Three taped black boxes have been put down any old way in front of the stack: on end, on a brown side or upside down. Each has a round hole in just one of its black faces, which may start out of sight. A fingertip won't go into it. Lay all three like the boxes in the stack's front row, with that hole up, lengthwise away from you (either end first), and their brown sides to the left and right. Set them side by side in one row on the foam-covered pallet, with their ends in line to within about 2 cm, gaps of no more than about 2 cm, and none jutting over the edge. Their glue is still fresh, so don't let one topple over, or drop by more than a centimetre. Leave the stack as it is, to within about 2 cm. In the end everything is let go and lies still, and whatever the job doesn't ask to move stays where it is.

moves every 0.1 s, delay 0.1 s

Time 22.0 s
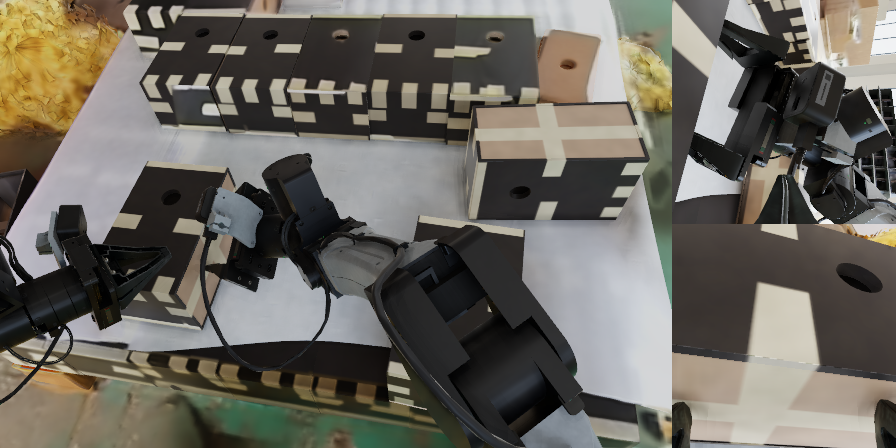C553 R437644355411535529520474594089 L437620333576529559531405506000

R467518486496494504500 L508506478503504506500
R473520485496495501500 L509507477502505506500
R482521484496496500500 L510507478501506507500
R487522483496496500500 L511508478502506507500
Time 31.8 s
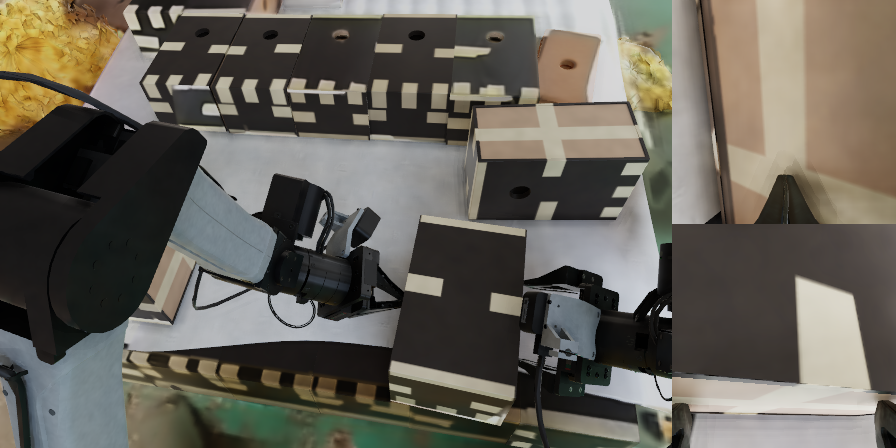C553 R540645317434558547524456587089 L507647328579561503561422484000

R449438502507483517500 L529425481506517480500
R434452509504482517500 L515432488505516482500
R419466514502482517500 L502442495505514484500
R409471518503481516500 L494450501505513486500
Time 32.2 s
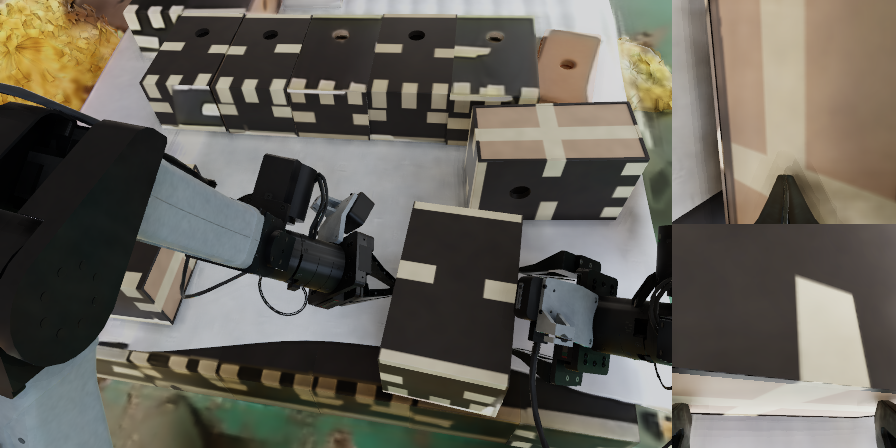C553 R534639320433557547523455587089 L501641330575566505566426485000

R407473518502481516500 L494454502506512486500
R408473517502481515500 L497458501506513486500
R407471517503481514500 L499462502505513485500
R406469516504482513500 L500465503505513485500
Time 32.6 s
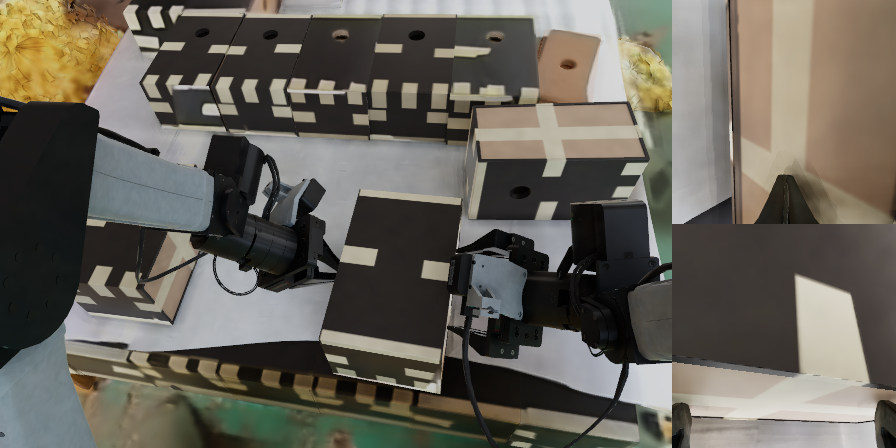C553 R518639328430557544520456588089 L485641337566575508575435488000

R404469515505482512500 L502470505505513485500
R402469512505481512500 L503473504504512485500
R400469510505480512500 L505474504503512485500
R412472504506480512500 L518476499502511481500
